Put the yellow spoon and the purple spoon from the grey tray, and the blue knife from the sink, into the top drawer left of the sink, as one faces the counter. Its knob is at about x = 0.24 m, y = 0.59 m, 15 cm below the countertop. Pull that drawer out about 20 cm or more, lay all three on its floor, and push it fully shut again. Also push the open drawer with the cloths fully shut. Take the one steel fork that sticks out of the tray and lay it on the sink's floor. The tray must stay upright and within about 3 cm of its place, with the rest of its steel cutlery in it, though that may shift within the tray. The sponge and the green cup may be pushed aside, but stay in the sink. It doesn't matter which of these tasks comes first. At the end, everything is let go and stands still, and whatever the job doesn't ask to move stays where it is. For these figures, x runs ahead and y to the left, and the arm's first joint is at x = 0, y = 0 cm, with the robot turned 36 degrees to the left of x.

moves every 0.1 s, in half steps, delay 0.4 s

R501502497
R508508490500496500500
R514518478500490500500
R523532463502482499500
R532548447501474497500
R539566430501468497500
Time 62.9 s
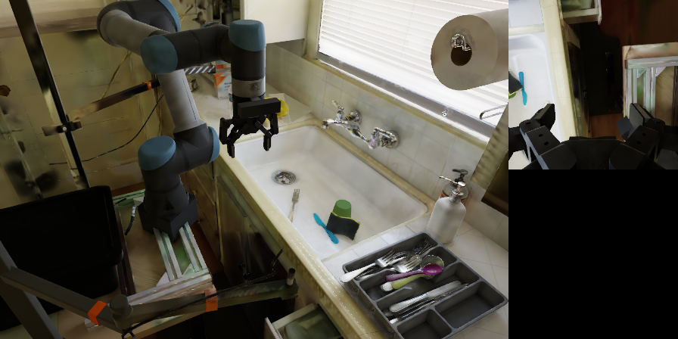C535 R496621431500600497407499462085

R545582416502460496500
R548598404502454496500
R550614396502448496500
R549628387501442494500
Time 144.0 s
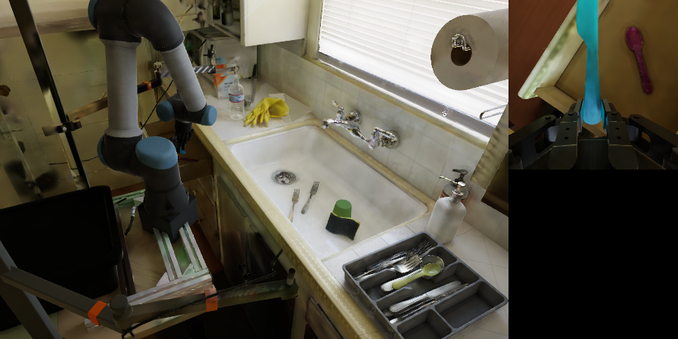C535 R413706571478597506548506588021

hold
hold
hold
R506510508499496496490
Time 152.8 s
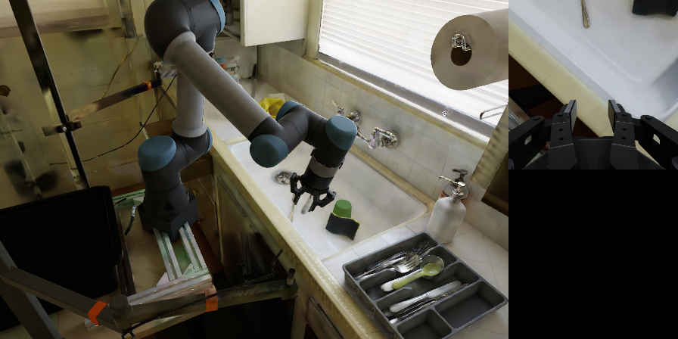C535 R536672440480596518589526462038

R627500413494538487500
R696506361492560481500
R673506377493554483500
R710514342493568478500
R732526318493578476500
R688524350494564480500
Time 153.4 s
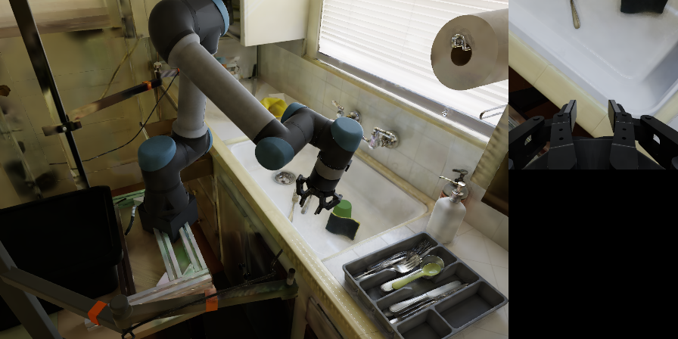C535 R545672434484597518585523453038

R701534329497570478500
R694542326500570478500
R651534363500554483500
R637536370500552483500
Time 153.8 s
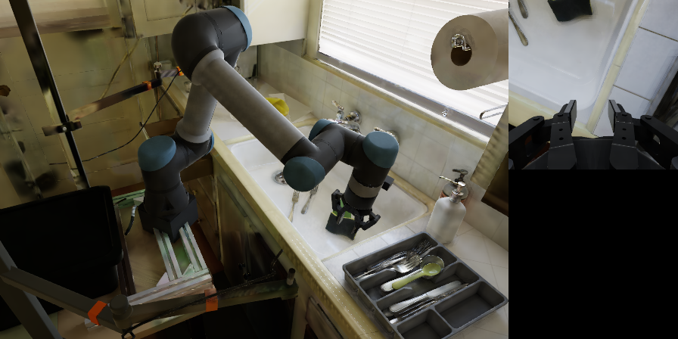C535 R571674415498598517570514430038

R603530398503540486500
R570522428500528490500
R542514455501518494500
R522508475501510497500
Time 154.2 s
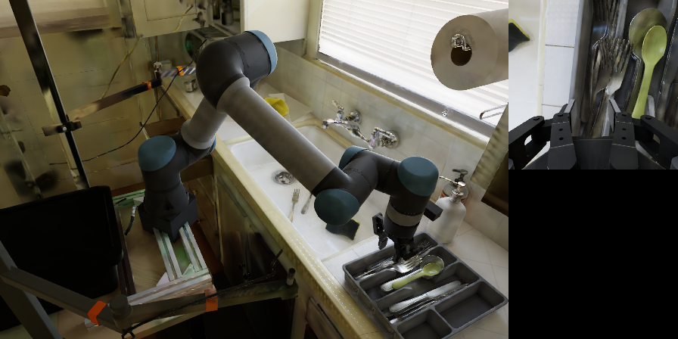C535 R592678397510598516550508414038

R510504486
R504502492
R501500494
hold
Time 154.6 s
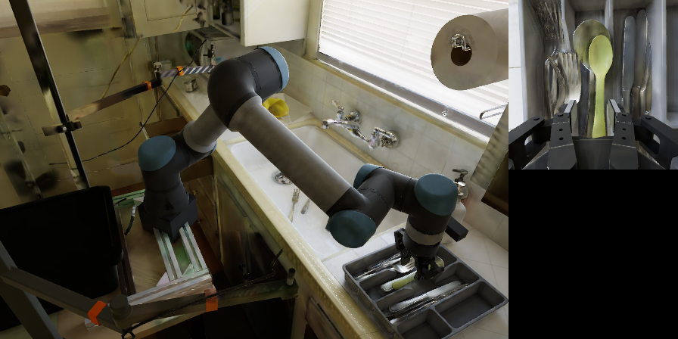C535 R600681389516598514541507409038

hold
hold
hold
hold
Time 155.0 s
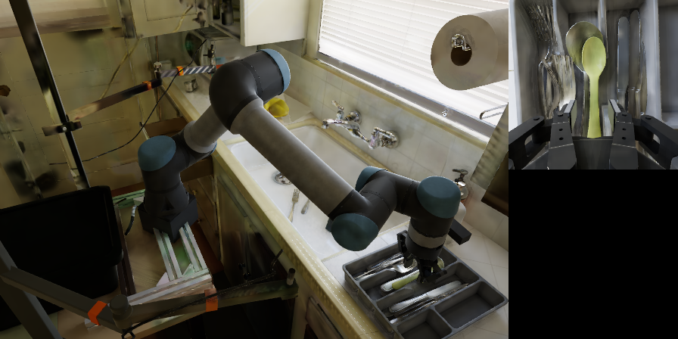C535 R601681388516598514540507408038

hold
R520502508508498494500
R565502524525492483500
R605498537540488473500
R614496539543488471500
R591494530535490476500
R560496520523494484500
R534498511513496491500
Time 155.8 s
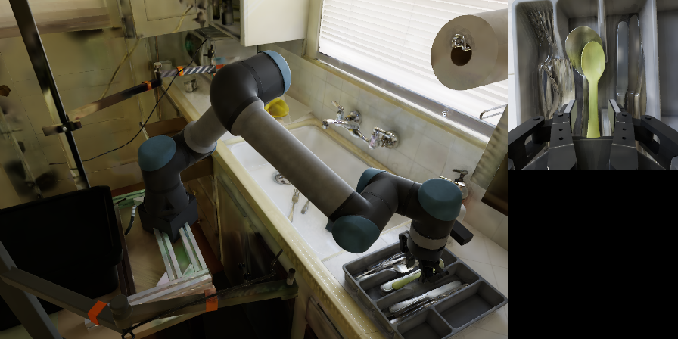C535 R605681389520596520541510410038

R516500506507498495500
R507500503
hold
hold
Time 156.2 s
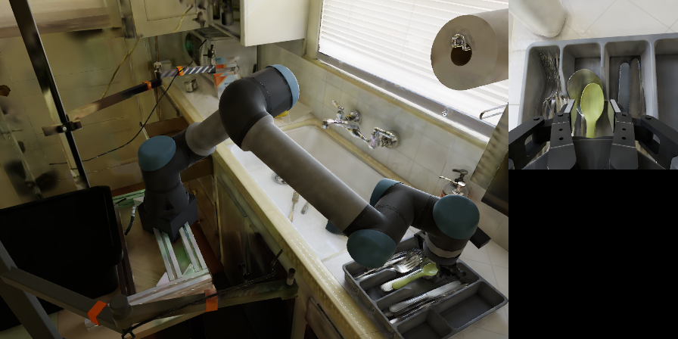C535 R616681393527590534546519413038

hold
hold
R502510503
R510530510
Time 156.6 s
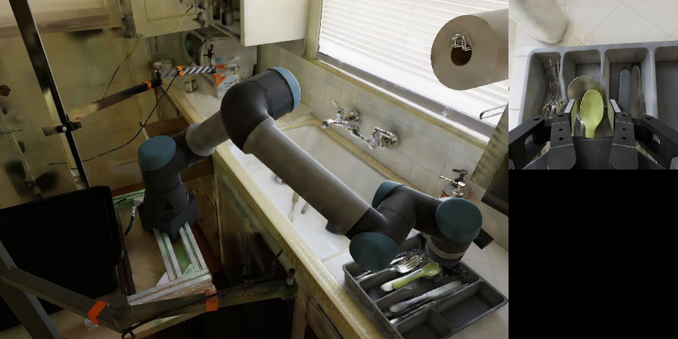C535 R617681393528589535547519414038

R513538515
R512536514
R508526512
R504516509
R502510506
R499506506
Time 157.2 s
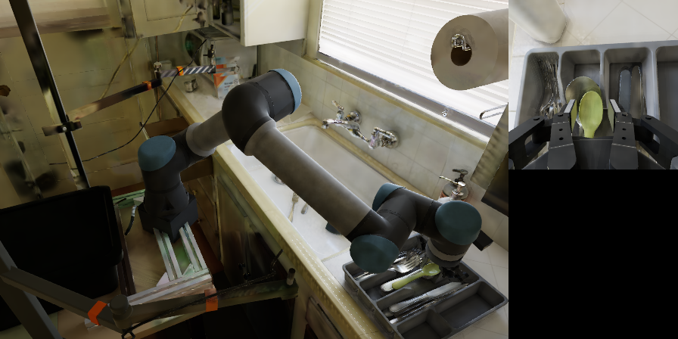C535 R618683394528589535547519414038

R499504506
R499504503
hold
hold
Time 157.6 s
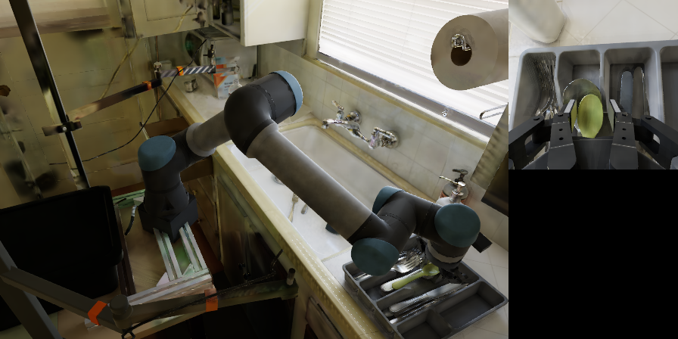C535 R618685395528589535547519414038

R500498500500502500463
R500498500500502500463
R500498500500500500463
hold
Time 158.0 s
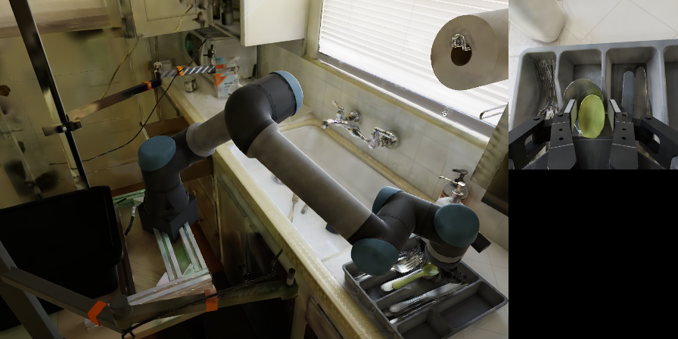C535 R618686395528589535547519414038

R502496499500500500473
R502496499500500500473
R502496499500500500473
hold
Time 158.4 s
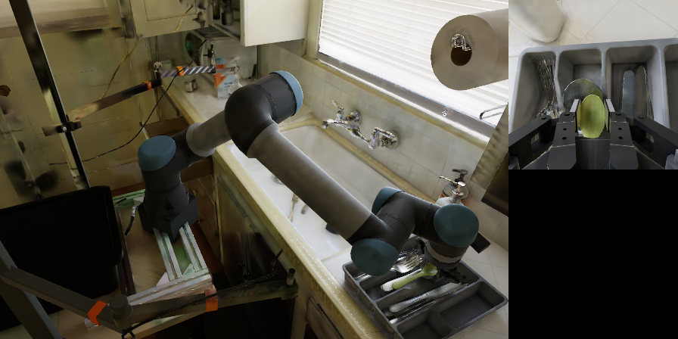C535 R618686395528589535546519414028

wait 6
R497496499496502498490
R494480495487506492490
R486458490477512484490
R478432486467518477490
R469412487462522473490
R464406490462522470490
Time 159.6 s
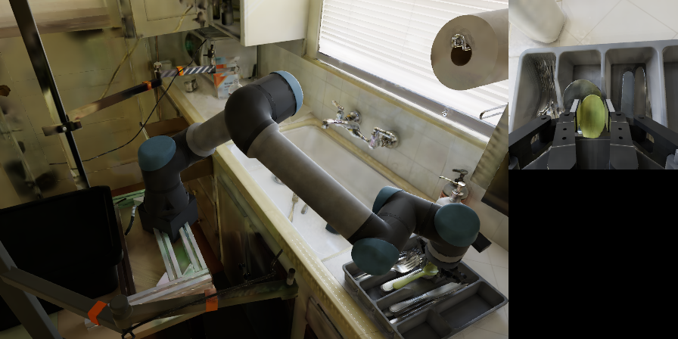C535 R618686395529589534546519413028

R467416494469520475490
R474438498478514481490
R483458500487508487490
R491474501493504493490
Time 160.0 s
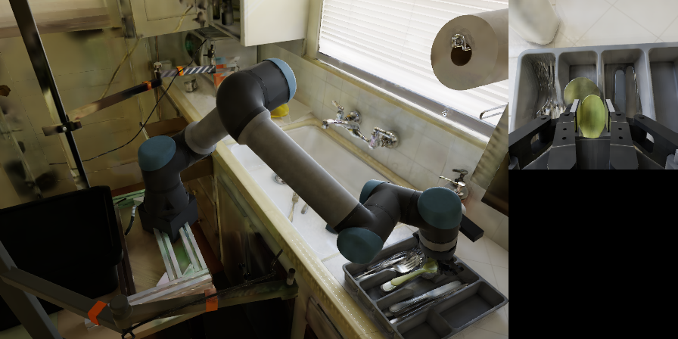C535 R616678393539590520541503409028

R496484501
R497490502
R498492501
R498494501
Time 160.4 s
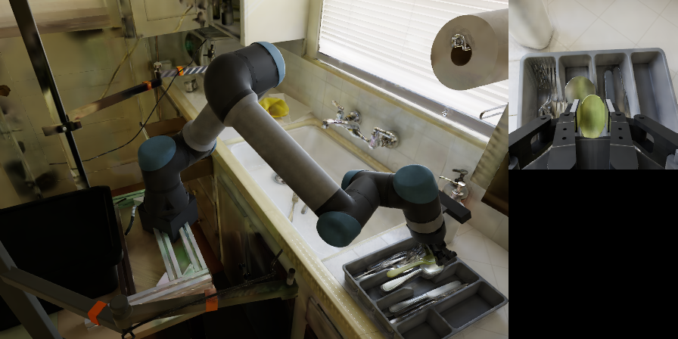C535 R613672393546588510535492407028

R498496501
hold
hold
hold
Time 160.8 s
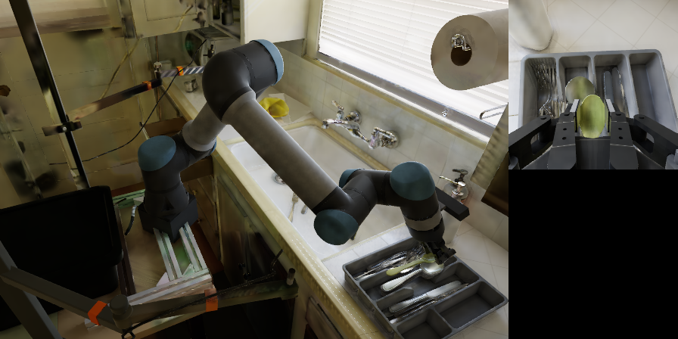C535 R613671393547588509535491407028

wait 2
R500498524503498501490
R495486595508494504490
R478470702515486511490
R447454827522476519490
R448460790520478518490
R455470722515484514490
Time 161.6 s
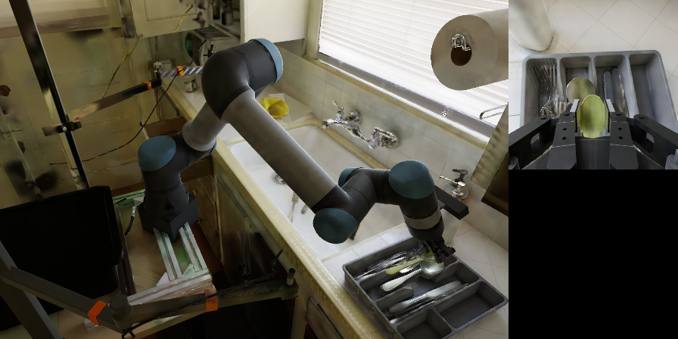C535 R612670395547588509535491407028

R413466784518478519490
R425474721515484514490
R357464833521474524490
R376472766516478520490
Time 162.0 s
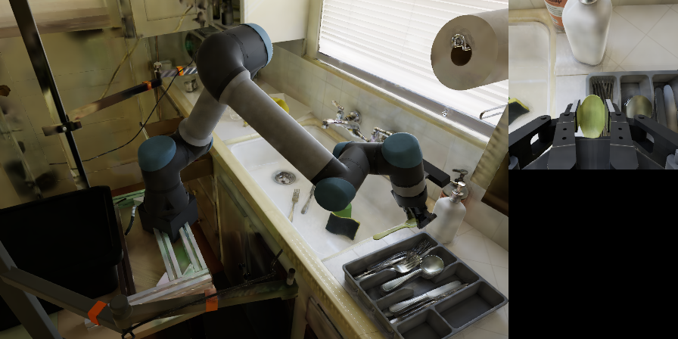C535 R608666427540590520543501410028

R400480701513484515490
R329478771516476523490
R359484712512482521490
R383488669508486516490
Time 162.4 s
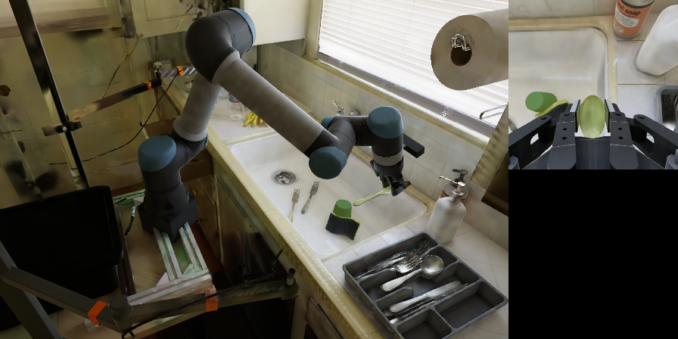C535 R597662459531590529550511414028

R298488740512478525490
R332492687510482522490
R361496651508484519490
R272498702509476528490
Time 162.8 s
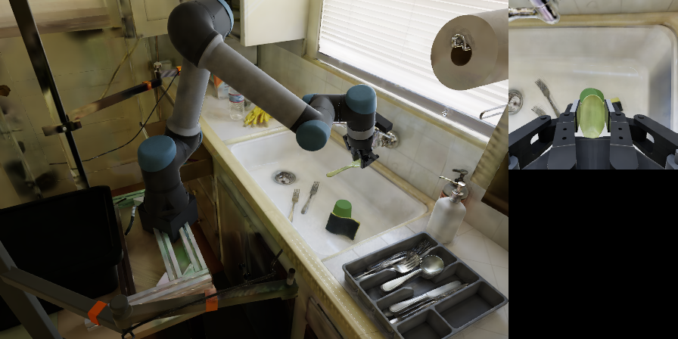C535 R580659486521591536556519419028

R314500656507482522490
R205506706508474533490
R260508659506478527490
R314508615505484521490
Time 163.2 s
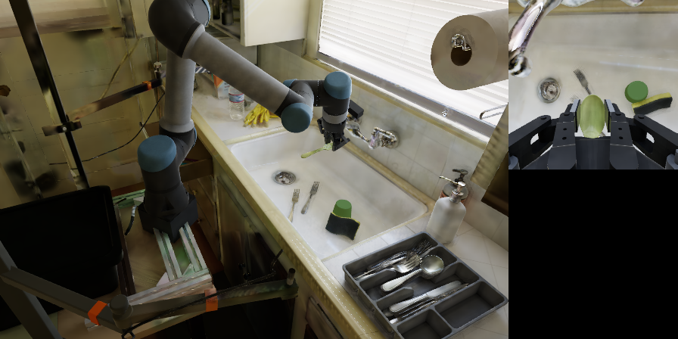C535 R561658508510591541560527424028

R252516623504478527490
R306514589502484521490
R230522602500478529490
R287518575500484524490
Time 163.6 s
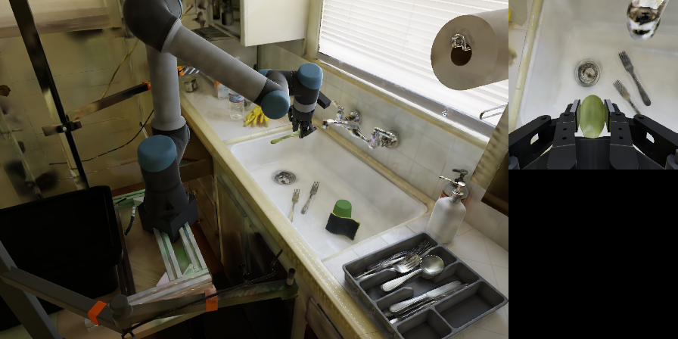C535 R532659530496590544563537431028

R249526569499480527490
R254530554498480526490
R285528540499482523490
R344522524497488517490
